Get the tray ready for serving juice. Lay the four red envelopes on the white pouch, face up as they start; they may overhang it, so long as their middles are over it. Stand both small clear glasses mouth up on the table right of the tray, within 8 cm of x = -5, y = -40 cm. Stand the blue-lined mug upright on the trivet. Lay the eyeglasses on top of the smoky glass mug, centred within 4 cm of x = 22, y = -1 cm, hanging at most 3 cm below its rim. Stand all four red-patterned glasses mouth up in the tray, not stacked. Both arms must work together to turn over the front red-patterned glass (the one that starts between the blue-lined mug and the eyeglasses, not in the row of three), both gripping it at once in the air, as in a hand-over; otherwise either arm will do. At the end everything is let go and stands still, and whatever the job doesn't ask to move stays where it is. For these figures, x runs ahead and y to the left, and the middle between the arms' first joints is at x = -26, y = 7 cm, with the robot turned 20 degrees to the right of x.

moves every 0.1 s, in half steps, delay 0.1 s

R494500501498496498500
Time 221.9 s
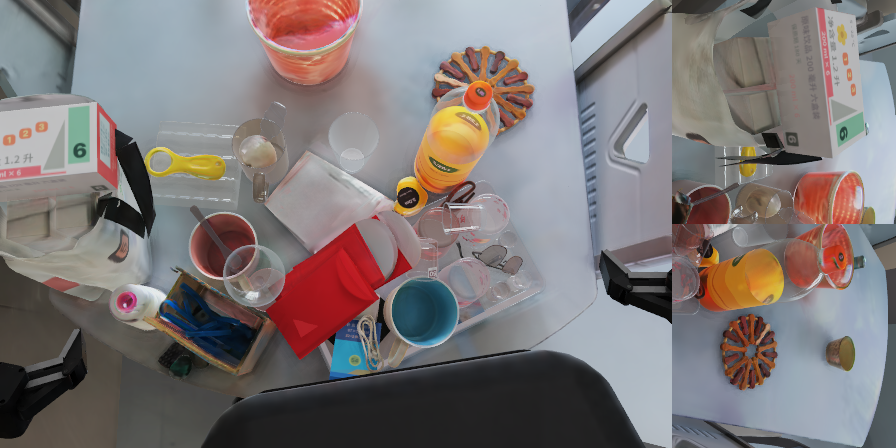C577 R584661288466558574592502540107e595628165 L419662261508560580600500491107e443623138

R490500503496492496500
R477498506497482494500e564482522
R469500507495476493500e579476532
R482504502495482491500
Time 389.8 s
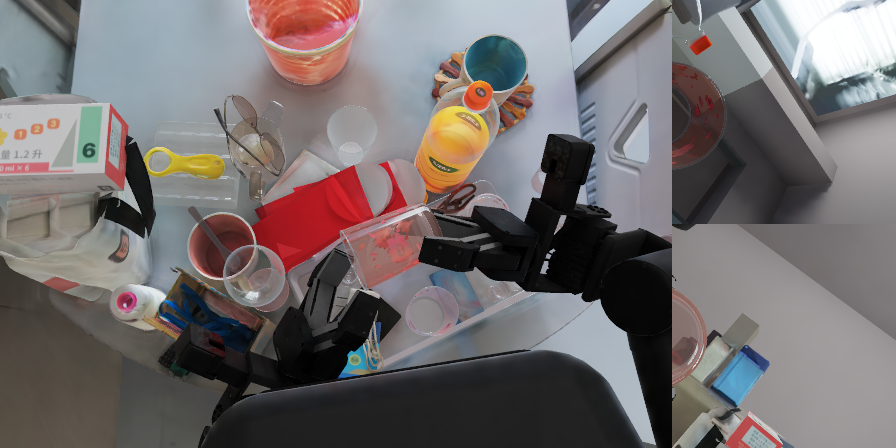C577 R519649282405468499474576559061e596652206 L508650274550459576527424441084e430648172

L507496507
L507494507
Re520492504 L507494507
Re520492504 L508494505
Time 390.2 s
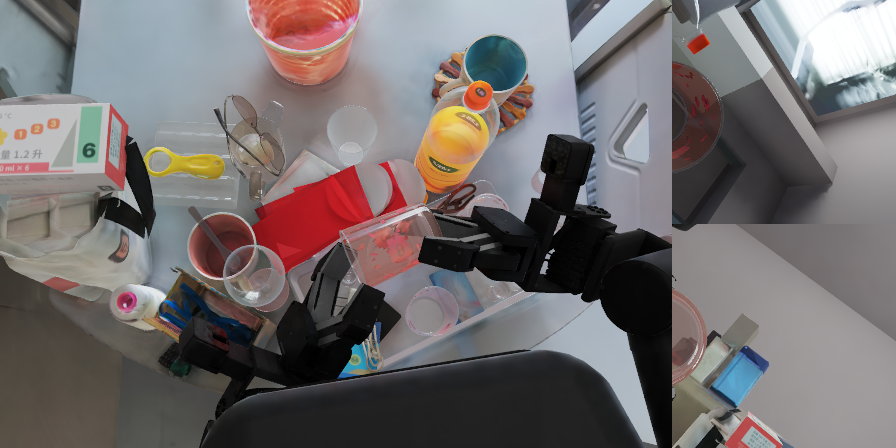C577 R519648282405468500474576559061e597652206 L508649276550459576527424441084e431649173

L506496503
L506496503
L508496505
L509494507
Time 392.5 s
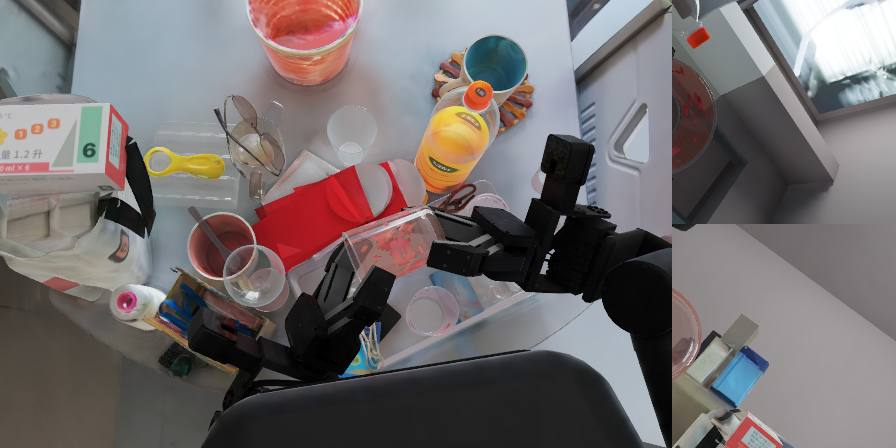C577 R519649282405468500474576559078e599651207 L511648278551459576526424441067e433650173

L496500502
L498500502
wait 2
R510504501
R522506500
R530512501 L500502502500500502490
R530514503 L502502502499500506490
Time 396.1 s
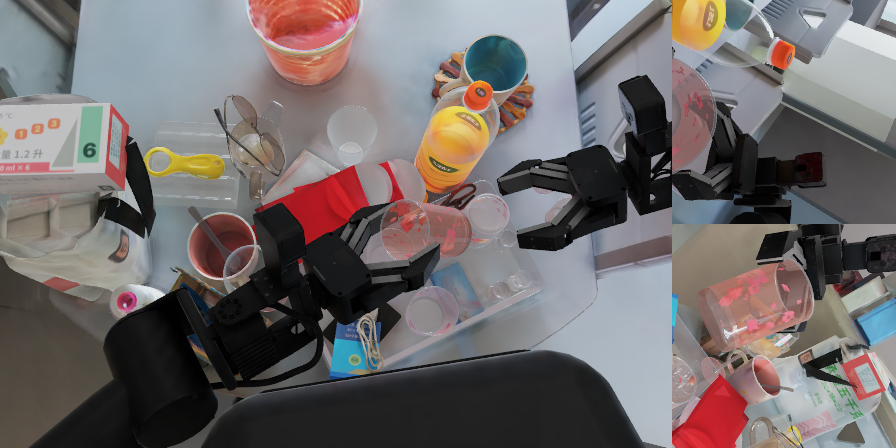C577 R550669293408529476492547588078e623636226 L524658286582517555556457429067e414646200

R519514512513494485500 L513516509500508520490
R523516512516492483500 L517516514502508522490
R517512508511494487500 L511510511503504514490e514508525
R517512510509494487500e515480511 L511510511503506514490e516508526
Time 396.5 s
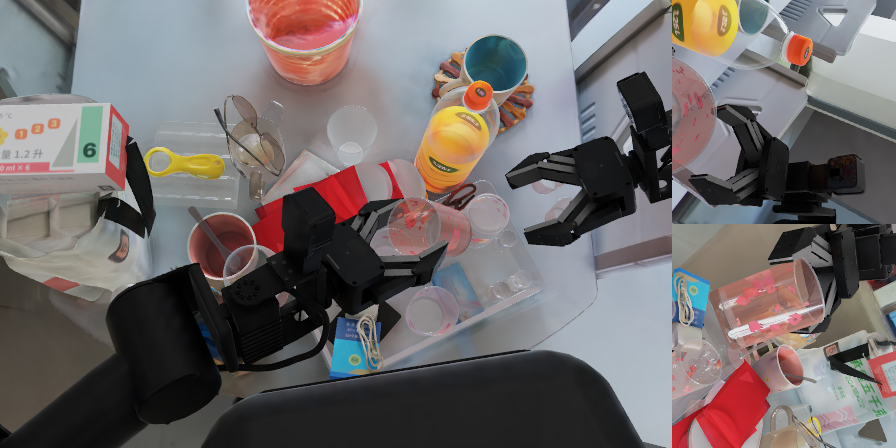C577 R554672295412540475492540591078e625633228 L526661288582528550557464426067e415646207

R519514512513494485500 L511520511500506520490
R523516514516494483500 L512518517502506522490
R515512507509496489500 L511512511500506516490
R515512507509494489500 L511512513500506516490
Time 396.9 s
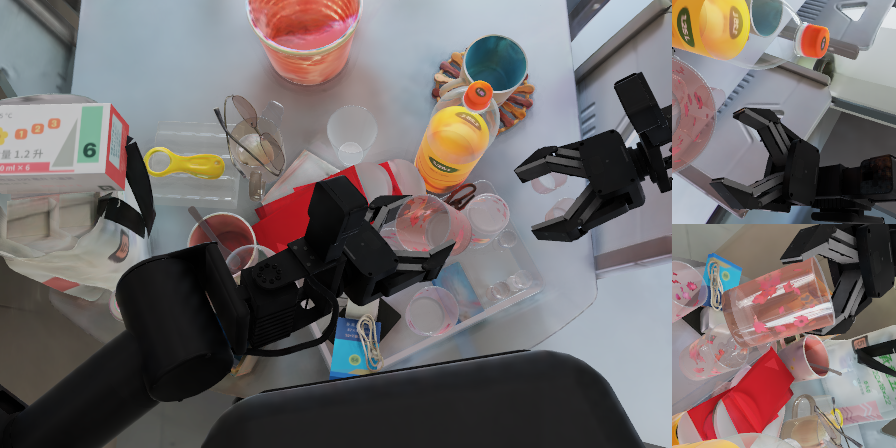C577 R557675297418551475492532594078e627630230 L529665289580539546558471424067e418648213

R521516512513492485500 L513518513502506520490
R523516514516492483500 L515520515502508522490
R515510509511496489500 L511512511502506516490
R511514507511496489500 L511512513502506516490
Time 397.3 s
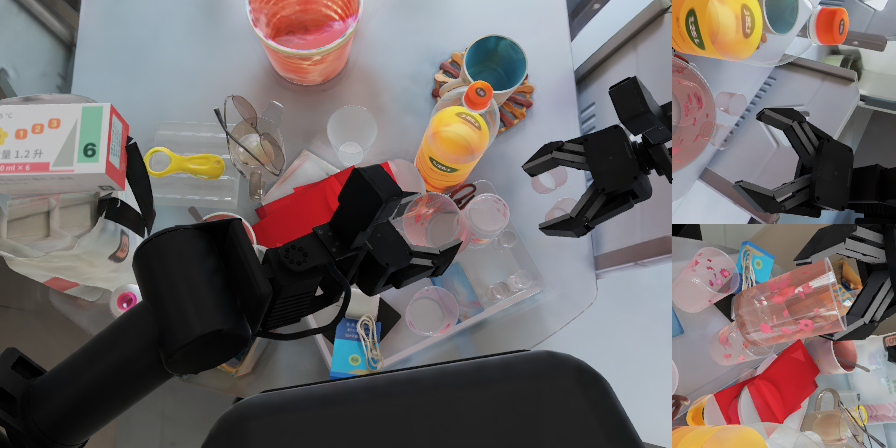C577 R561678299424561477490525596078e628628232 L531669291576549542557478421067e421648221

R511520509513492485500 L513520511500506520490
R511524507514492483500 L515520515502508522490
R507514507511494489500 L511510513502506516490
R502516504509494491500 L509510513503504514490
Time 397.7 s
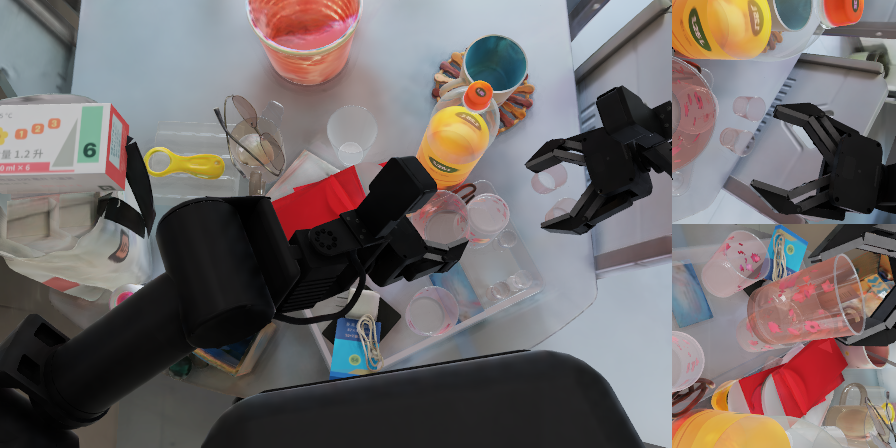C577 R563682301431570480489517598078e629627233 L534673292572559538555486418067e426647229

R497524506511494487500 L509516511500506518490
R494526503513494487500 L511518511500506520490
R494526503511494487500 L513514515502506518490
R494526501511494487500 L511520513502506516490
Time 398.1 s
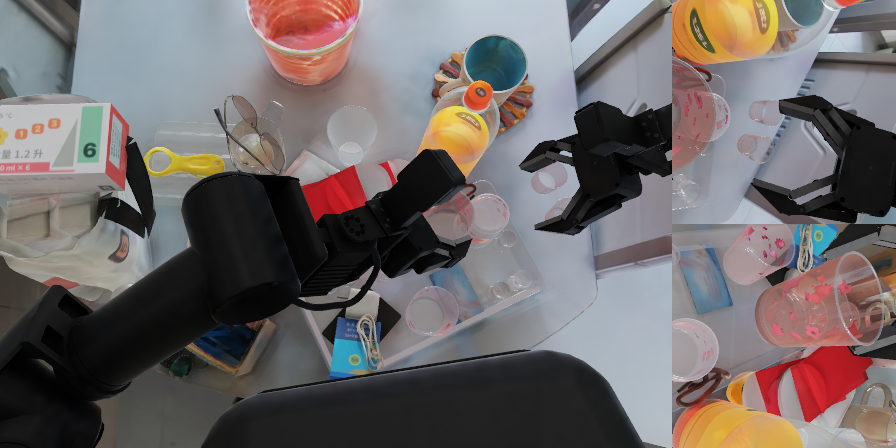C577 R563687302439577483486510599078e629627234 L535676294565567534553492416067e431646236

R492526503511494489500 L509524513502506516490
R492526501511494489500 L507528509500504516490
R492524501511494489500 L507526509501504514490
R492516499507494493500 L505526509501504510490e504486522
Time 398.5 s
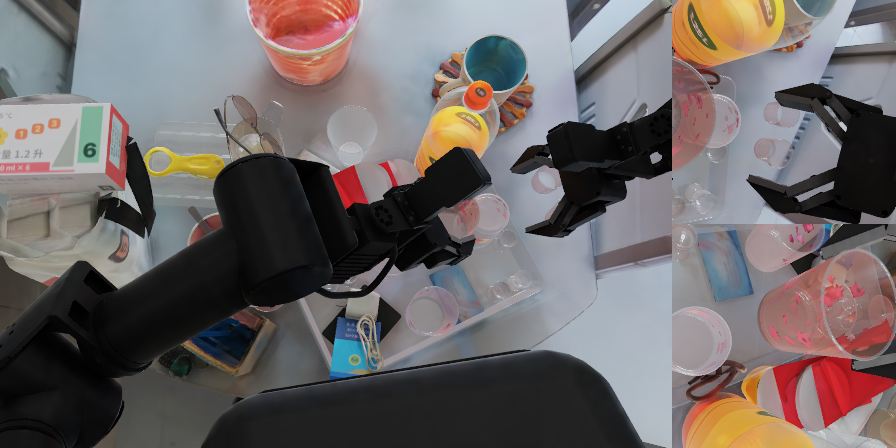C577 R562692303446584488483503599078e628627234 L537681295560574532550497413067e436644242

R494508499 L501528506501502506490e495486516
R496506502502498498500 L495530508
R498508502502500496500 L493534505
R498508502502500496500 L496534504502500504490
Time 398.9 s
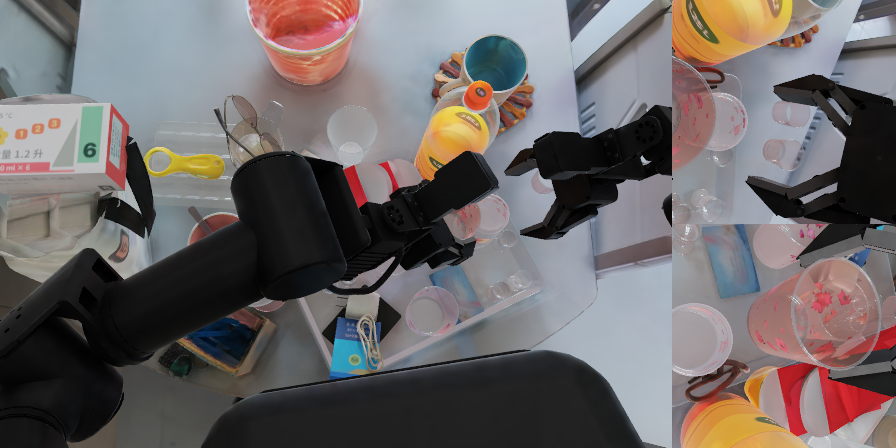C577 R561694303449585489481502598078e628628235 L539687296558575531549498413067e437643245

R496504502504498496500 L496534504
R498502502 L496526504
R498500500 L494526503
L496528504
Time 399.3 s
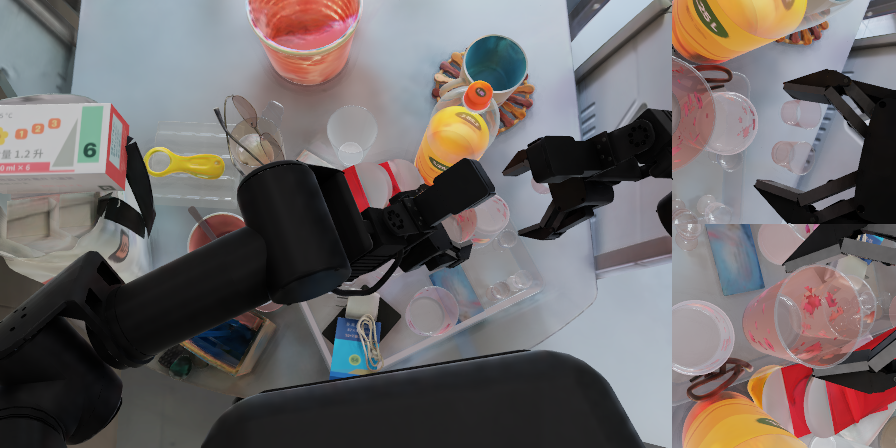C577 R561695303451587490481500598078e628628235 L539692296558576531548499412067e437643244

L494532501
L494530499
L494528499
L494526501
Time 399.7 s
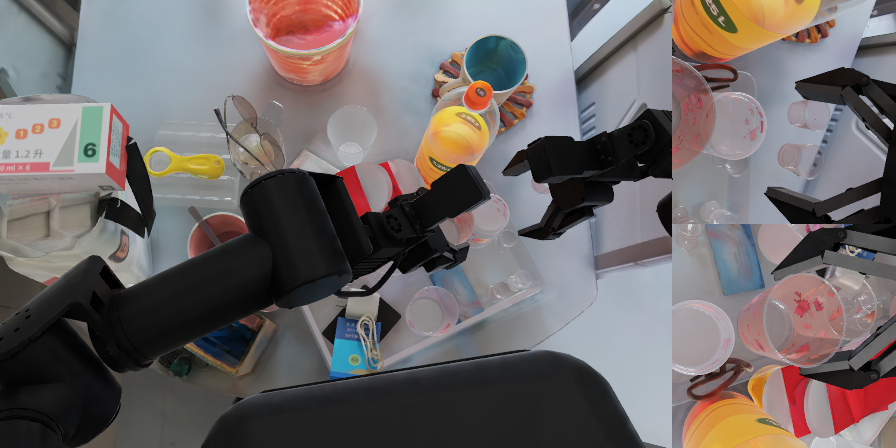C577 R561695303451587490481500598078e628628235 L539697296557576531548499412067e436643243

L494524501
L494522501
L496520500
L496518500
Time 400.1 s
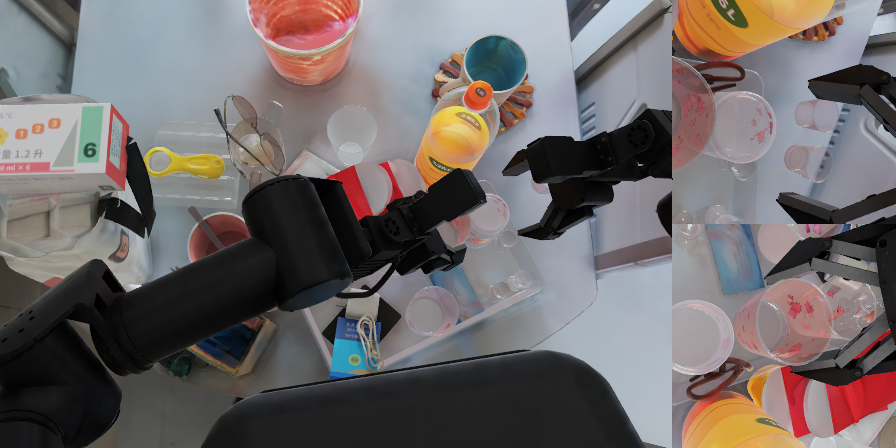C577 R561695303451587490481500598078e628628235 L539700297557576531548499412067e436644243

L496516500e497496506
L496514502e497494508
L491512505
L493512505
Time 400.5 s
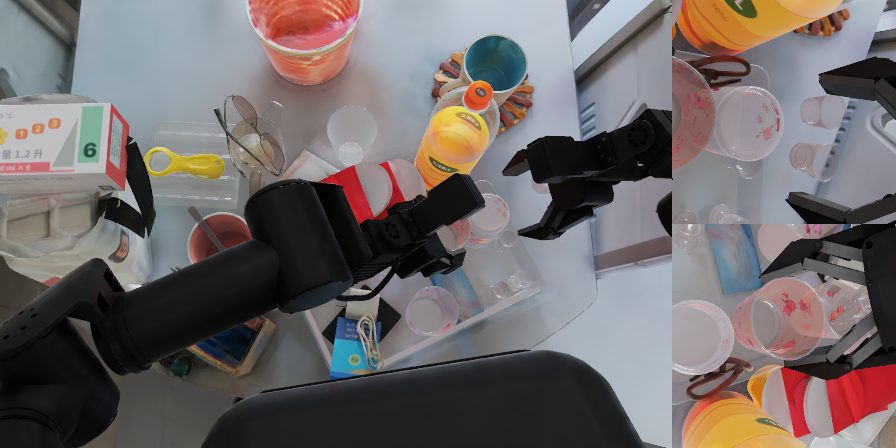C577 R561695303451587490481500598078e628628235 L539703296558576530548498412067e436643243

L494514503
L496514504
L496512502
L496512500
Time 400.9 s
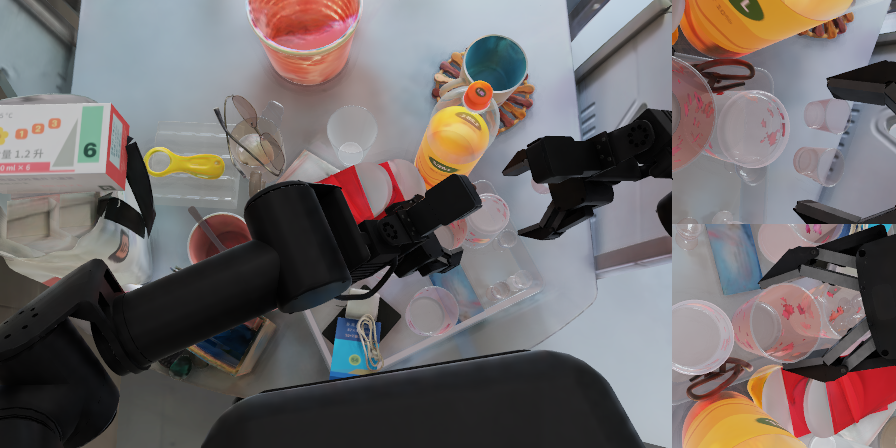C577 R561695303451587490481500598078e628628235 L538705297557576531548499413067e436643243

L498512500
L498514502
L498512502
L498510500
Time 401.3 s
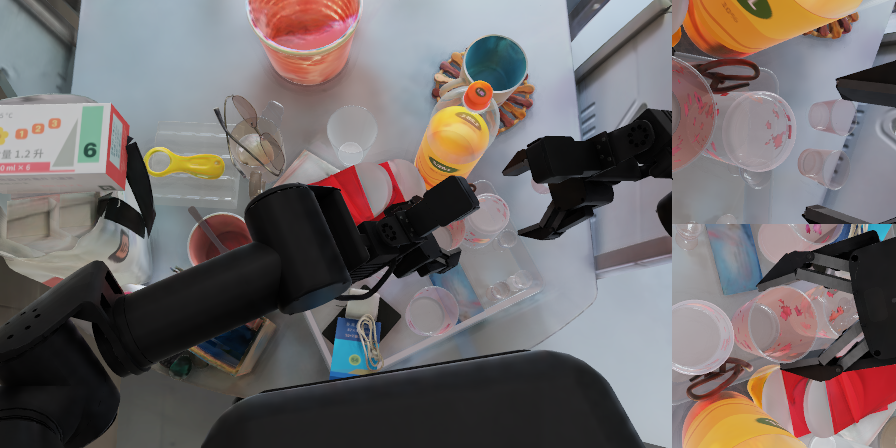C577 R561695303451587490481500598078e628628235 L538707297557576531549499413067e436644243

L498506500
L498504500
hold
hold
R494510499 L498502500502500502516
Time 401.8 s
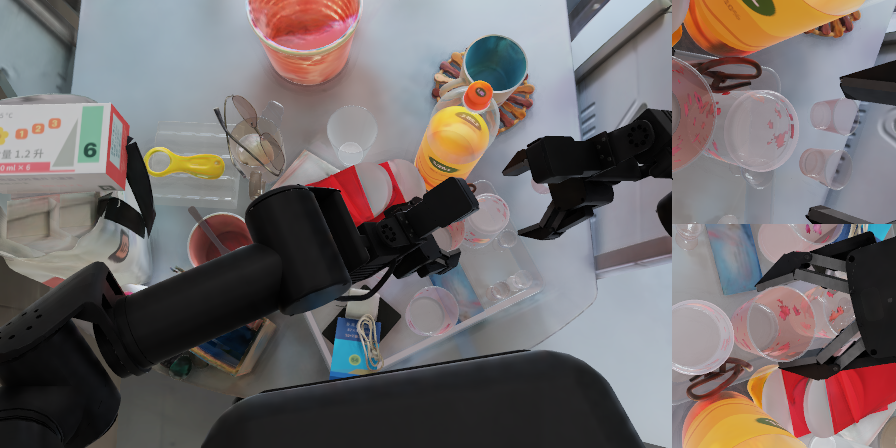C577 R561695303451587490481500598078e628628235 L538707296557576531548499413067e436644243

R490518499 L498502502502500502516
R486524497 L500502500500500502513
R484526497
R484526497
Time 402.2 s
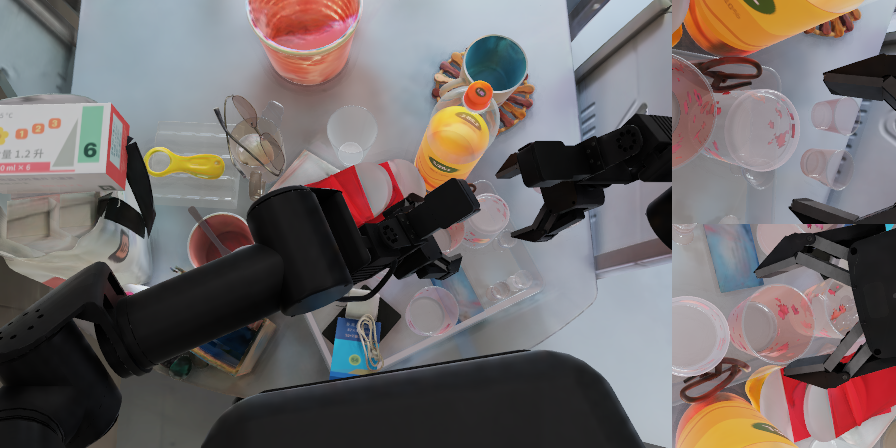C577 R559699303451587491481500598078e626630235 L538708296557576531548500413081e437644243

R488520497
R488522497 L494496499
R486524499 L492490497
R484528497 L490486497
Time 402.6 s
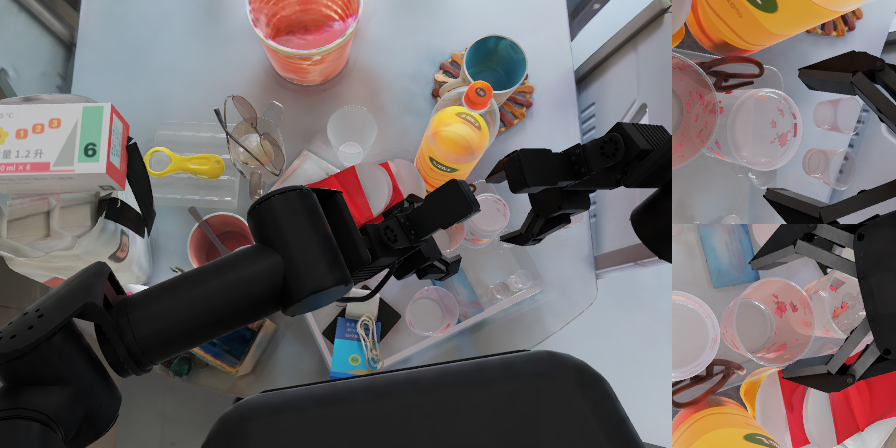C577 R557703303451587491481500598078e624632235 L538707296556577531548500412081e436644243

R488520499 L492488499
R490514497 L488484497
R494510499 L484478495
R494512497 L482474494
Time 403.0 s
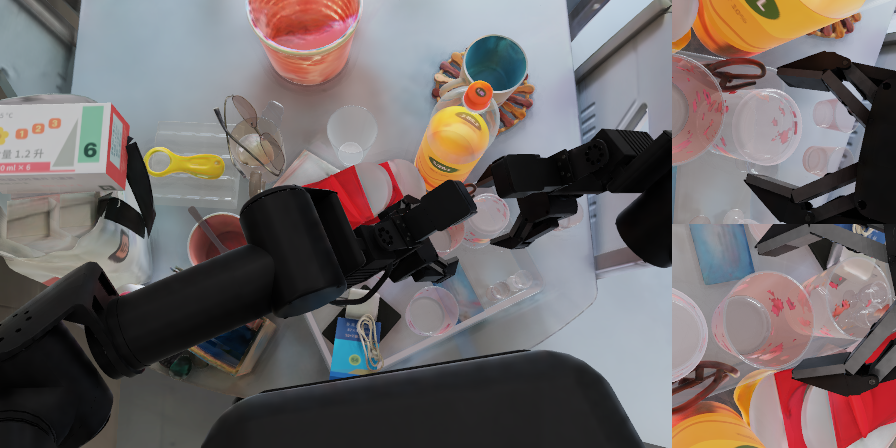C577 R554707302451587491480500598078e622634236 L536705295556577531548500412081e434643242

R494512499 L482474494
R494510499 L484478497
R498506500498500502470 L486476497500498496500
R500502500498500502470 L488472495501498494500
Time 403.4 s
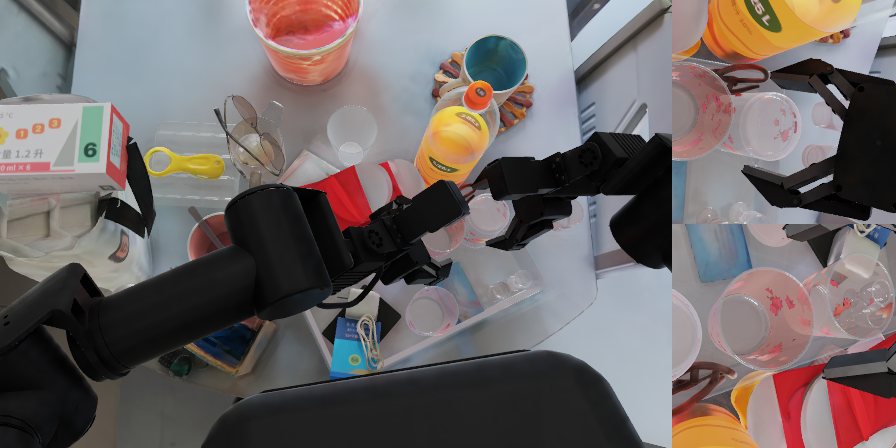C577 R553708302451587490480500598074e621635236 L533700293557577531548500413081e431642241

R500502498500500500478 L488472495501498494500
R498500498500500500488 L489474493
R498500498500500500488 L487474493500498496500
R500500498498500500488 L489472493501496494500
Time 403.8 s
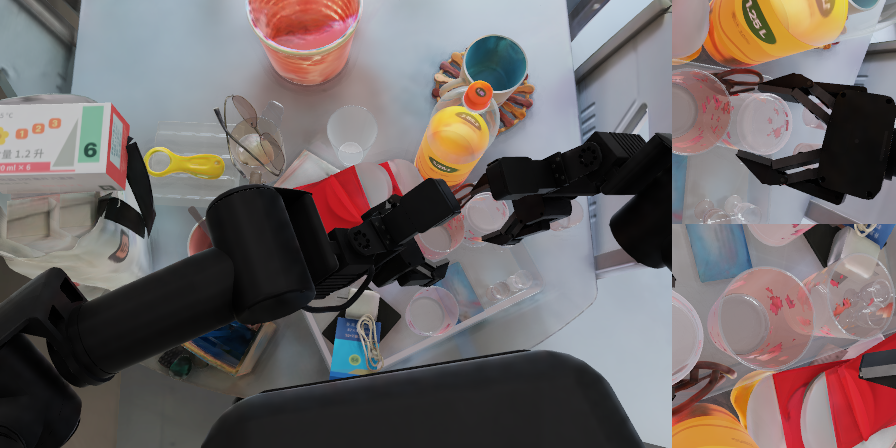C577 R553708302451587490480500598061e621635236 L531695292559574532549498413081e427642240

L490478495
L492478495501498494500
L492472495501498492500
L490470495501498492500
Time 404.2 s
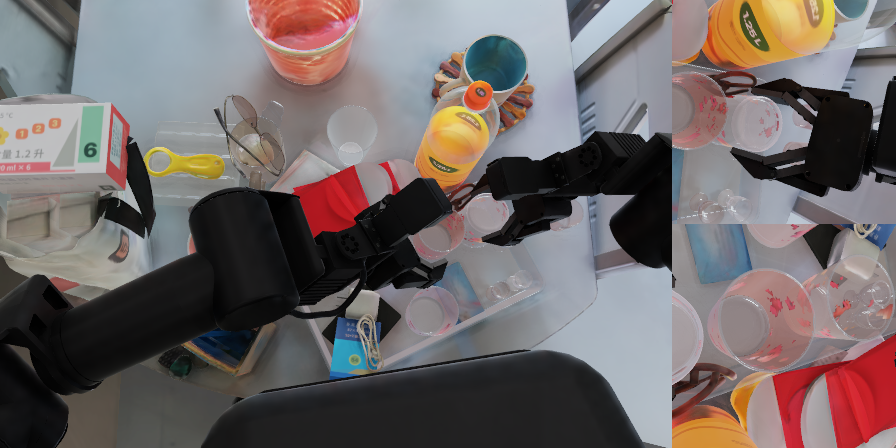C577 R553708302451587490480500598061e621635236 L530690291561572533551497414081e424642238

L492470495501496494500
L492472495501496494500
L492472495499498492500
L492470495499496492500
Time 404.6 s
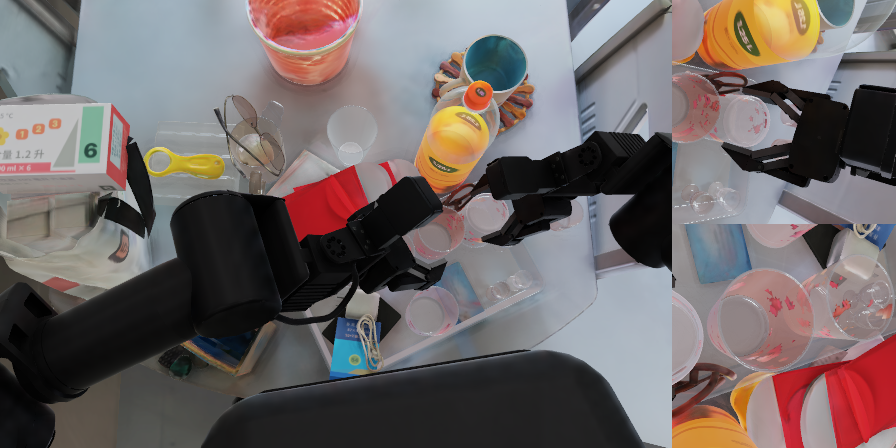C577 R553708302451587490480500598061e621635236 L528684290564569534552494415081e421641236

L492474497501496494500
R500496500 L492474495501498492506
R500490500 L491474493501496490506
R500486502 L491472493501496490500
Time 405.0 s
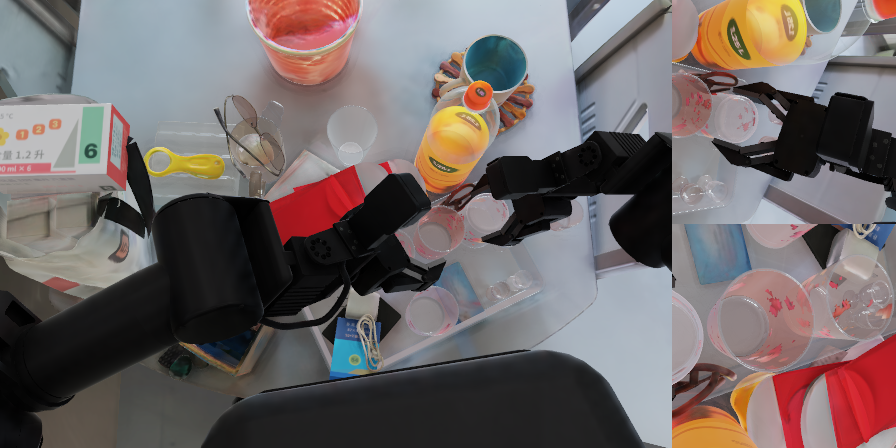C577 R553708302451587489480501598061e621635236 L527678289567565536554491416084e418641233

R502484502 L491472491499496490500
R502484502 L490470495501496490500
R500486502 L492476495501496492500
R500480502 L493486493501496492500e492506475
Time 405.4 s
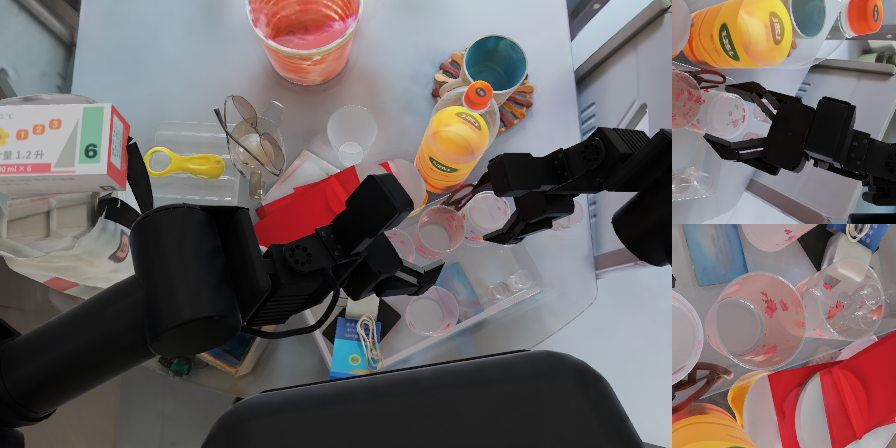C577 R553706302451587489480501598061e622635236 L526673288570561538555488417087e415641229

R502472500 L494490495501496490500e493508471
R502468502 L495494491499496490500
R502468502 L493492493499496492500
R502468502 L493492493499496492500
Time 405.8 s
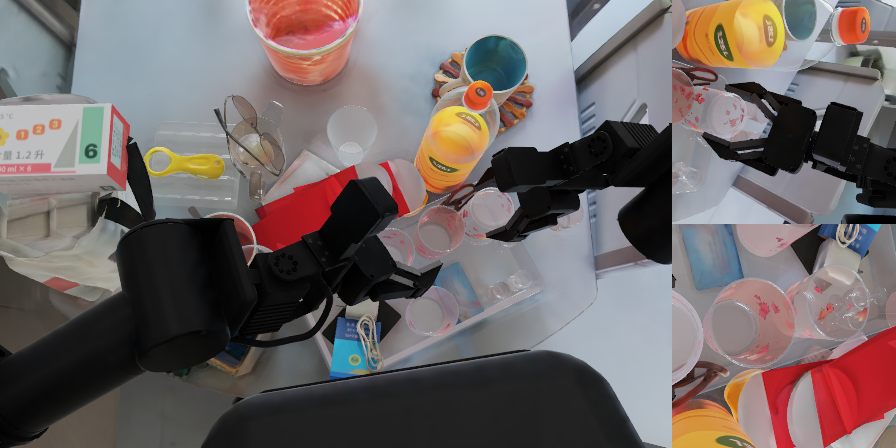C577 R553701302451586489480501598061e623633236 L525671287573556540556485419087e413641225

R502468502 L493492493499498490500
R502476500 L495496493501498494500
R500476500 L494498495501496494500
R500472500 L496494496501496492500
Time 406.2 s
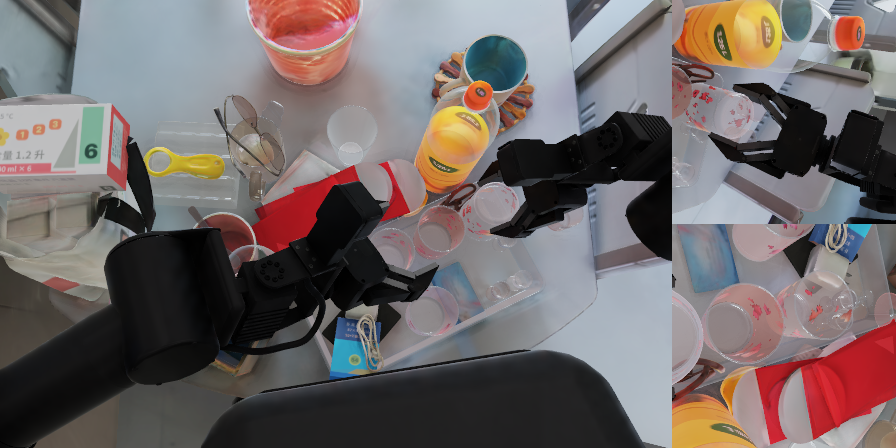C577 R553696302451586489480501598061e625631236 L524669286575552541557482420087e411641221

R500468502502500502490 L493498493499498492500
R500468502 L493496493499498490500
R500468500500502502490 L492498495501496490500
R500468500 L493498493501496492500
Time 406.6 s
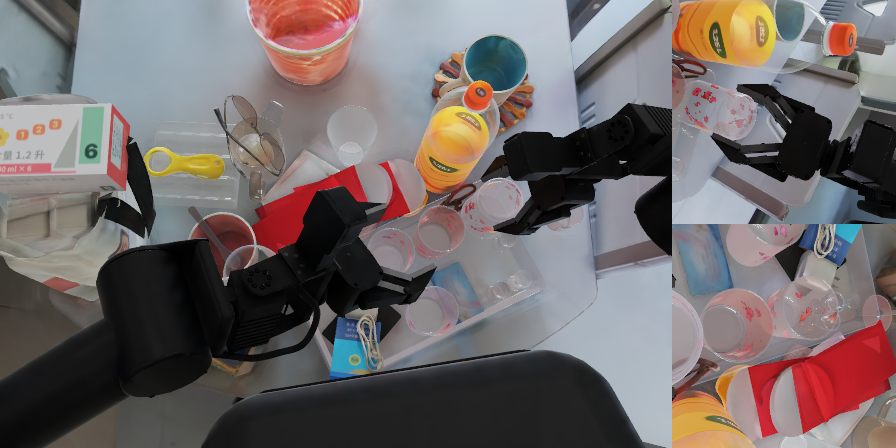C577 R553690302450586489481501598061e626630236 L523668285577547543557478421087e409641217

R502478500 L497500492499498494500
R496478498496502504490 L495496493499496492500
R490474495491504509490 L491494493501494488500
R488468497493504511490 L489496489500494484500
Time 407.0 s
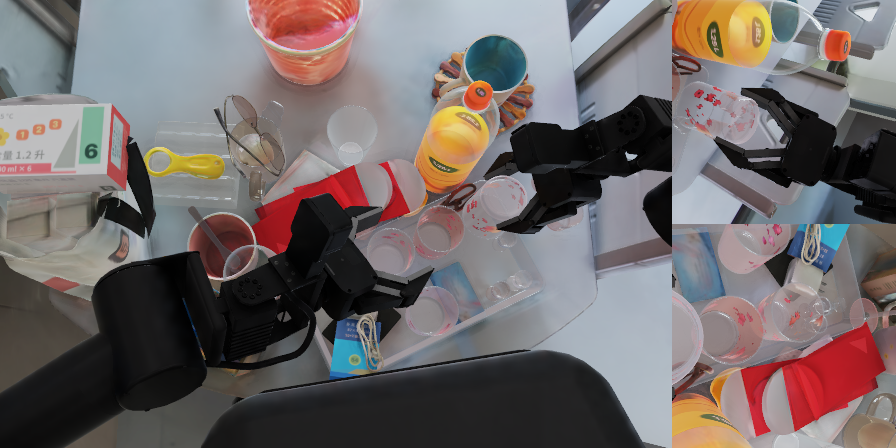C577 R552685301448584487482504598061e627629236 L522667285579542545558475423087e408640213

R490472497495504510490 L491498487499496486500
R487478493491504513490 L489500489499494486500
R481480490484506517490 L487496489500492484500
R485482493484508517490 L487500487498492484500
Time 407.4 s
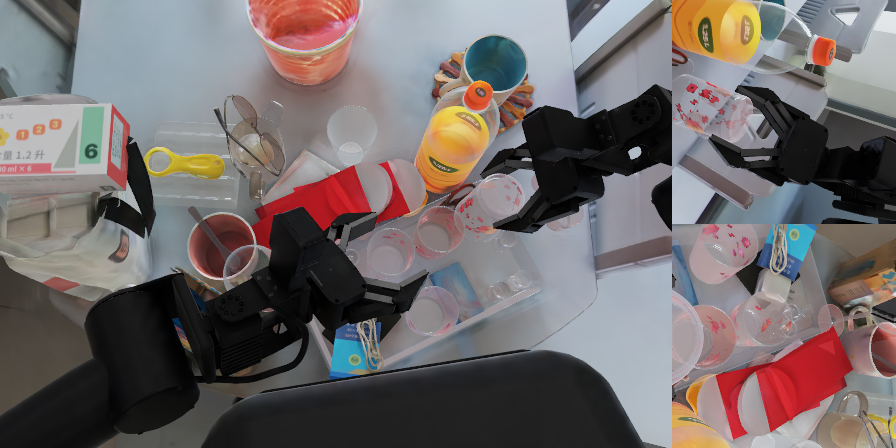C577 R549680299440578483485510598061e626630235 L521665283581532549558469425087e406640206

R483480492486508517490 L487500487498494482500
R483480490484510519490 L485498489500492482500
R483482490484508517490 L485500489500492484500
R485484491484508517490 L487500487498494484500
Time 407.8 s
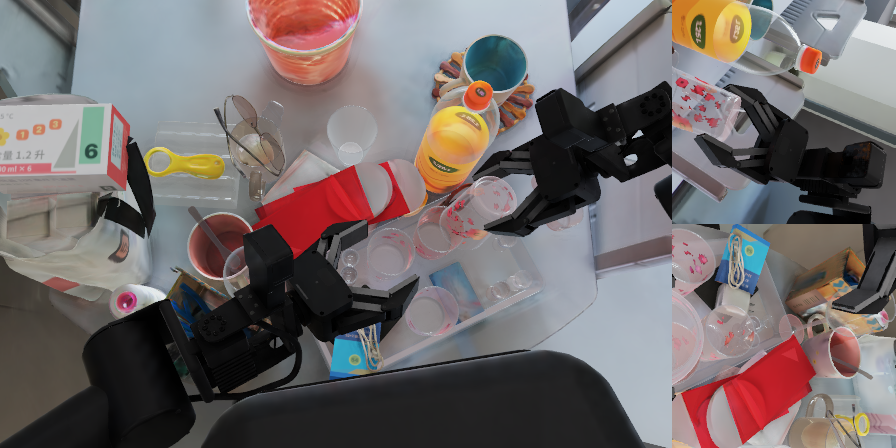C577 R545676297429567478488519597061e623633234 L518664281582521553557461427087e405639199

R483480490484508519490e481524486 L487498487498492482500e508504459
R485482491484508517490 L487498489500492482500e510506459
R483482490484510517490 L489498487500492482500
R483480490484510519490 L487498489500492482500
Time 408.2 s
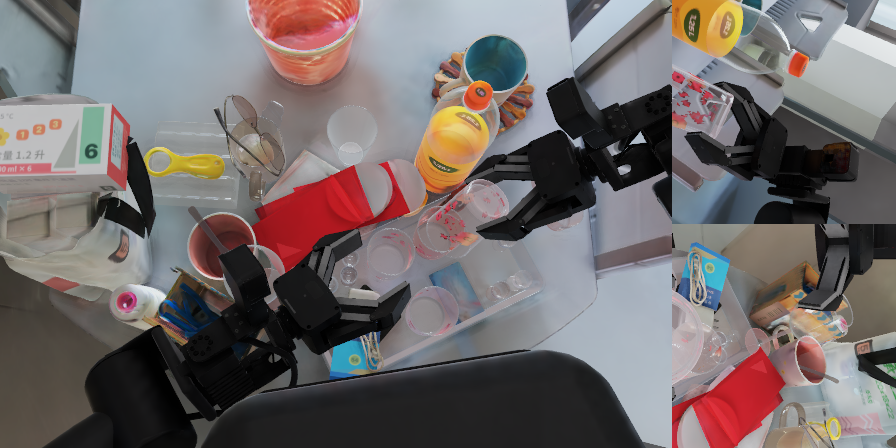C577 R542672295421555475491530595061e620637232 L516662279581510557555454430087e406640193

R483482490484508519490 L489496487498494482500
R483482490484508517490 L489496489498492482500
R483480490484508519490 L489494489500492480500
R483480490486508517490 L491498487500494482500
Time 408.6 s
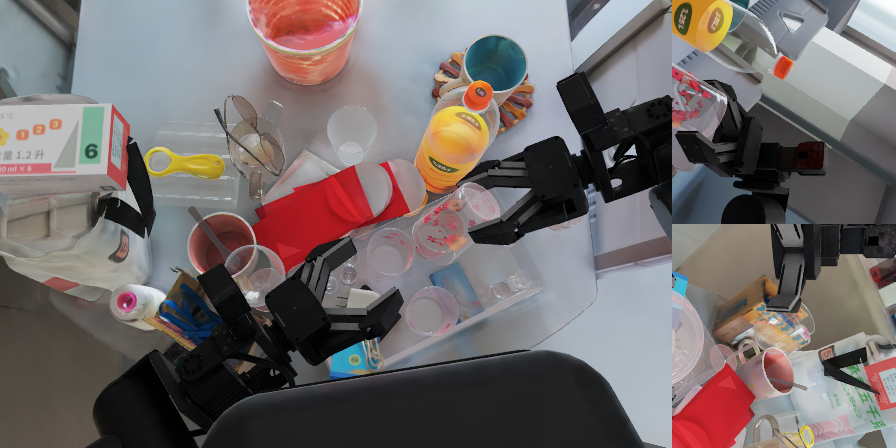C577 R538668293413541474492540591061e617641229 L514660277579499561551447433087e408640188

R485482491484508517490 L489498489500492482500
R483480490484508519490 L489494489500492480500
R483482490484508519490 L491498487498492482500
R485484491484510517490 L491498487498492482500
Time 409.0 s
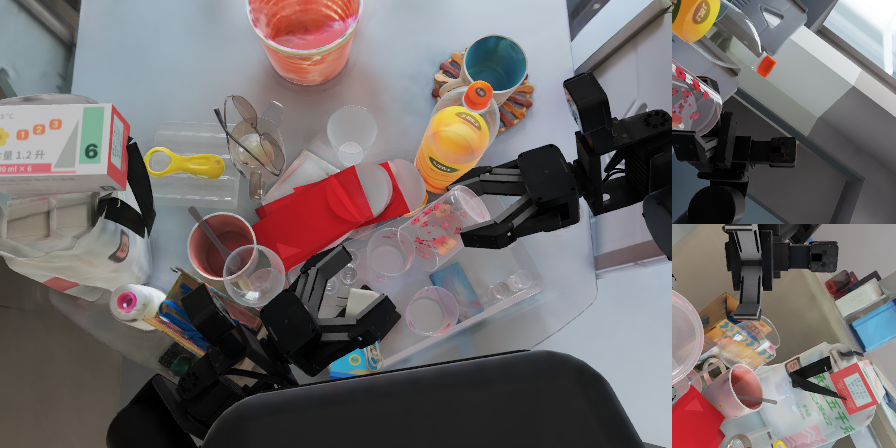C577 R534664290407527475490549587061e613644226 L511659275575488565547441435087e411642183

R483482490482510518490 L489496487500494480500
R483480488484508517490 L491496487500494482500
R483482490484508517490 L491496487498492484500
R483480490484508519490 L491494487498492480500
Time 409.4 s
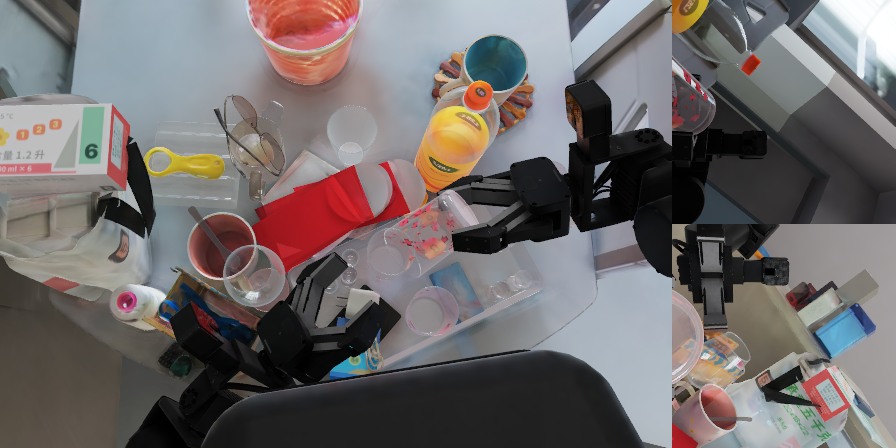C577 R530661288403512478489558581061e609647222 L509657273569478569542435437087e415643179

R483482490484508519490 L491496487500494482500e529508471
R485482491484510517490 L491496487500494482500e529506471
R483480490484510519490 L487494491500490480500
R485480489486508517490 L489496489500492482500
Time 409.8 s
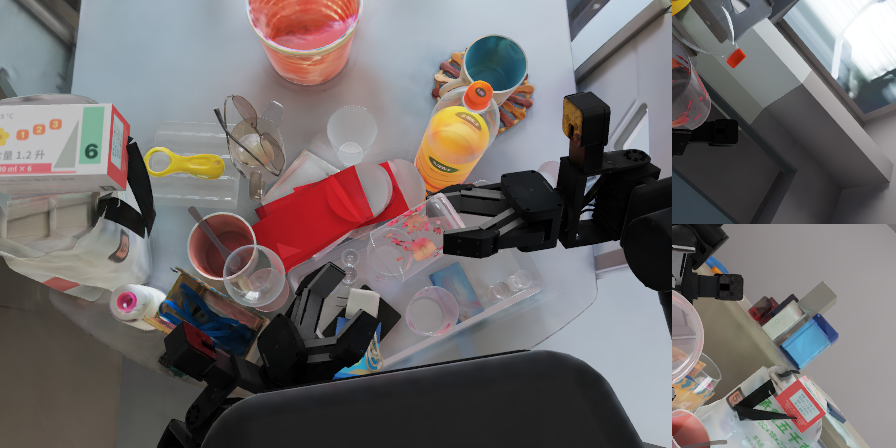C577 R527657286401497483485566574061e603650217 L507655270562469572536430438087e420644174

R485480489484508517490 L491496489500494484500
R483478490484508519490 L491496489500494482500
R483482490484508519490 L491496489500494484500
R485482491484508517490 L495498491499494488500
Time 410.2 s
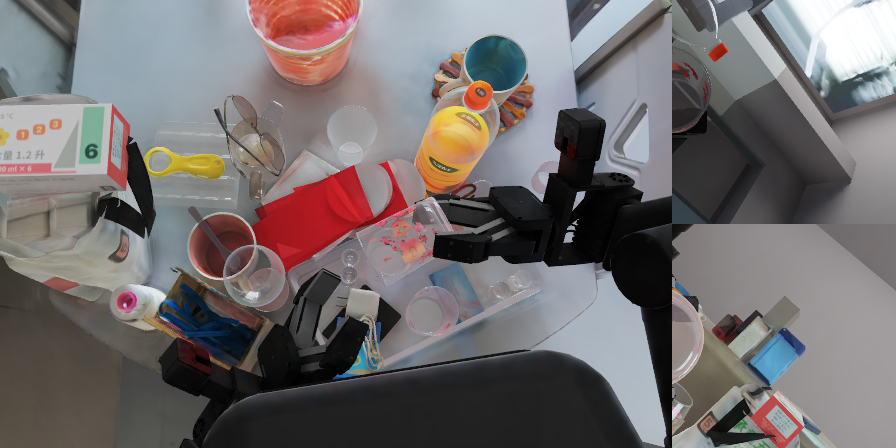C577 R523653284402482490480572567061e597653212 L505654269555461574530426440087e424645171

R485480489484510517490e485502468 L497498494499496490500
R487482491487508515490e496498476 L499498494499498494500
R491492491491504511490 L504496502
R491492493491504509490 L507494511
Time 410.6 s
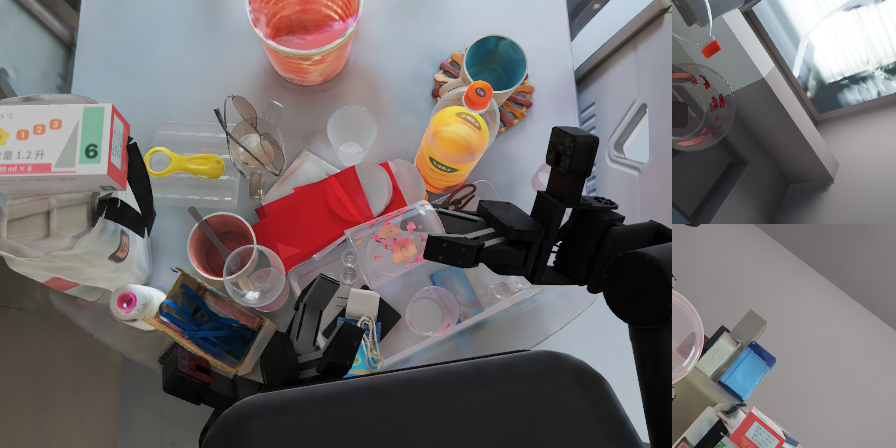C577 R520649282404471497475576560061e594654207 L504654268551459576527424441087e426646170

R494496495493502505490 L511488515
Re520492498 L512486517
Re530490503 L512486517
R502506496 L511488515
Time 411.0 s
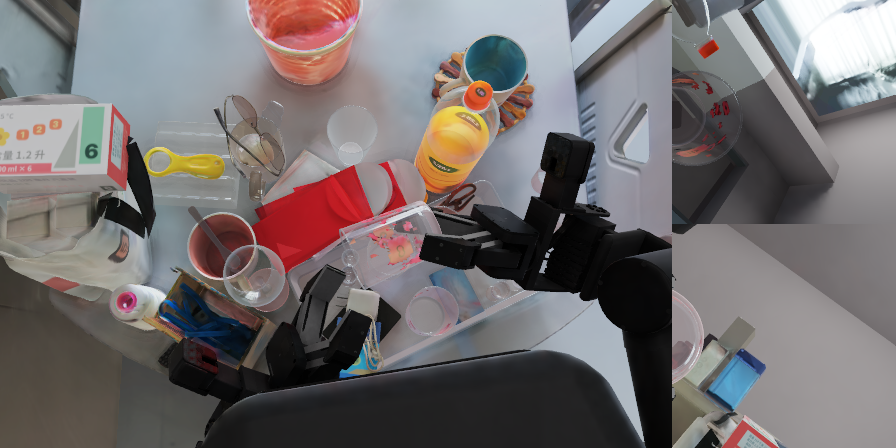C577 R519648282406467500473577558061e593653206 L506653271550459576527424441087e427647171

R500502498 L509490513
L505492507
L505492507
Re522492502 L507492509
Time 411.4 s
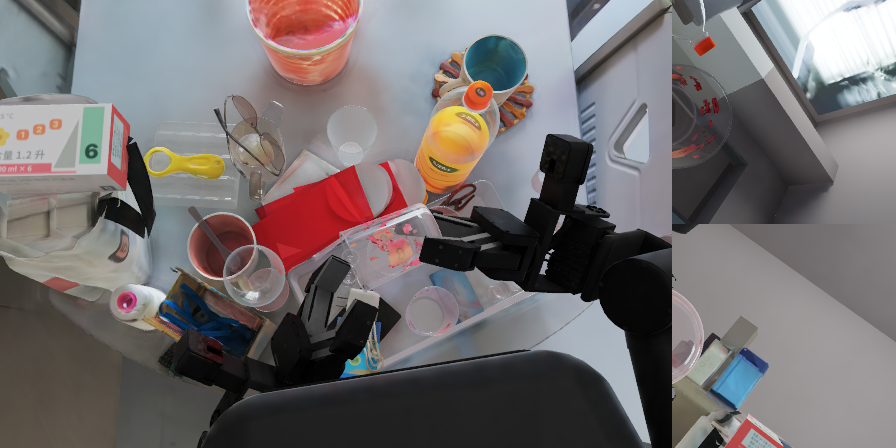C577 R519649282405467499473577558061e595653206 L507651273550459576527424441087e428648172

Re524490502 L507490509
R500506496 L507492509
L507492507
L507492507
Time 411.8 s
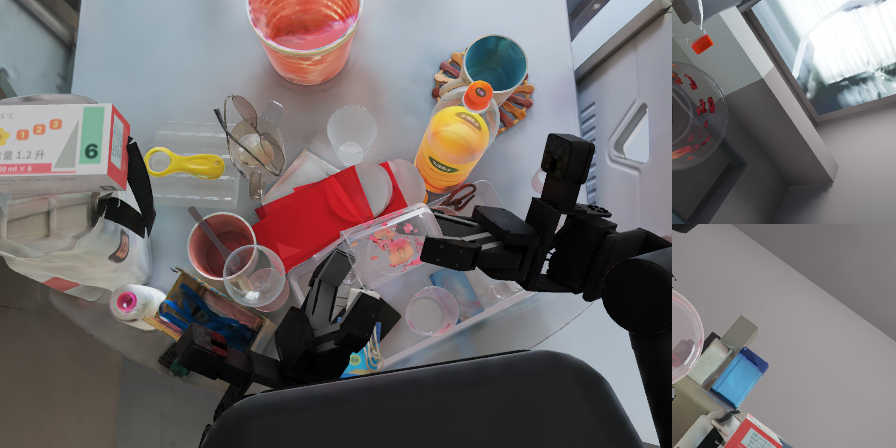C577 R519648282405468499473577558061e597652206 L508650274550459576527424441087e429648173

L505494507
L505492509
L505494509
Re516494503 L505492507e512504497
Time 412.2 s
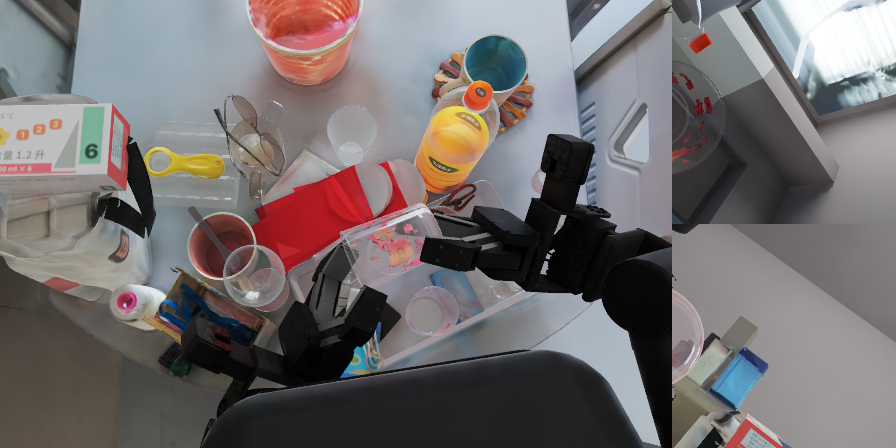C577 R519648282405467499473577558061e598652206 L509650276550459576527424441087e430649174

Re516494503 L507492507e512504497
L503492508
L503494508
L501494508
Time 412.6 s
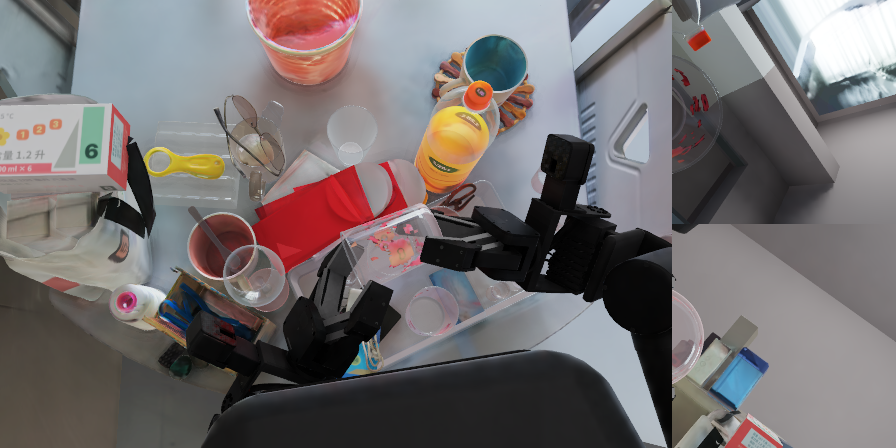C577 R519649282405468499473577558061e599651207 L510649277551459576527424441087e431650174

L500496504500500500467
L500496502500500500467
L500496502502500500476
L500498500502500500487
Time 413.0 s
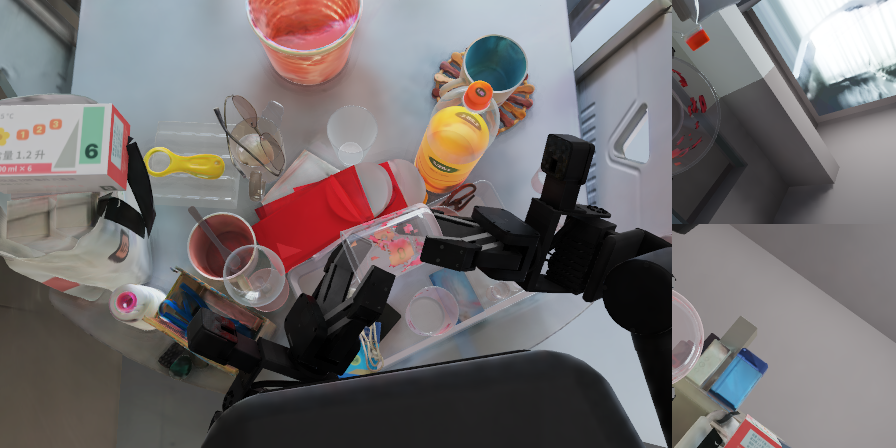C577 R519648282406467499473577558061e600651207 L511648278550459576527424441067e432650175

L500498500502500500487
L500498500500500500487
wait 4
R500502500500500498519
R500502500500500498519
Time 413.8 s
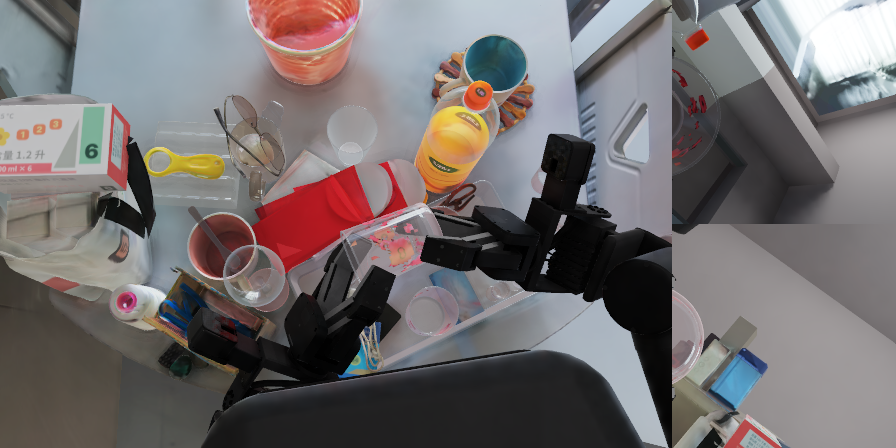C577 R519648282405467500473577558063e600651207 L511648278551459576527424441067e432650175

R500500500502500500515
hold
hold
hold
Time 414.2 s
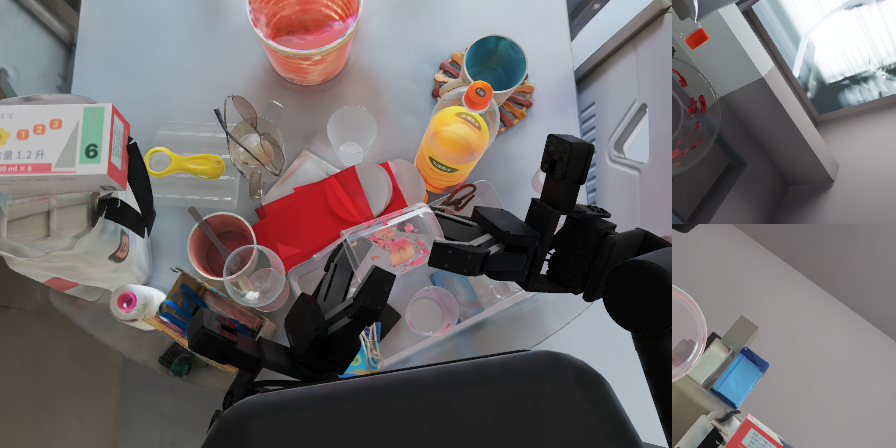C577 R519649282405468499473577559078e600651207 L511648278551459576527424441067e432650175

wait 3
R510502501
R522506500
R530512503 L502500500
R530512503500502496500 L504502502502502504490
R530510503 L506502503501502506490
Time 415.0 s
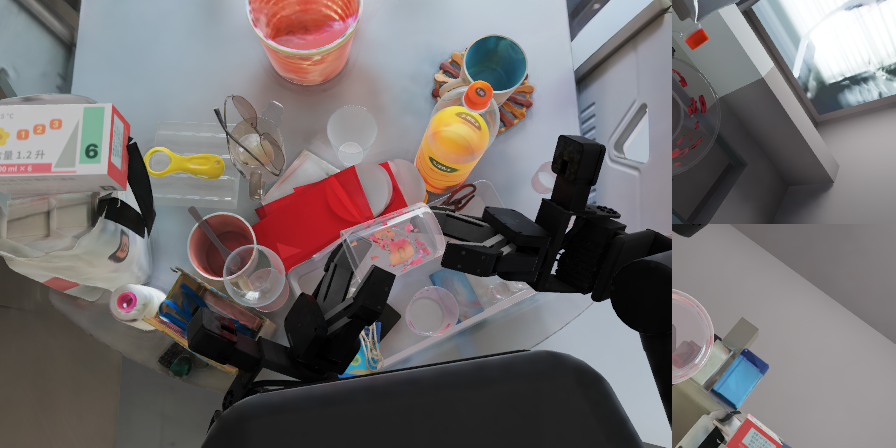C577 R523650282405468499473576559078e602650207 L511648278551459576527424441068e431650175

R530510501502500496500 L506502505501502506490
R526510500 L504500504499502506490
R526508504503498494500 L507500507501504510490
R528506505507498491500 L511502507503506514490
